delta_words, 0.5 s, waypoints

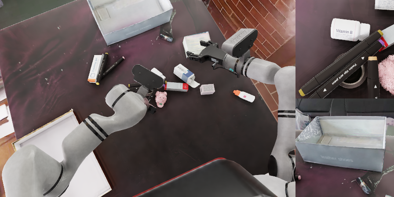R 169 629 369, -55 56 61, 76 4 65, 64. L -13 723 184, 14 96 22, 84 0 -55, 37. Camera 751, -1 96 28, 100 1 0

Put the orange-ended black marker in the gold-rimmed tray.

L down 5 away 3 tipaway 0 close 37
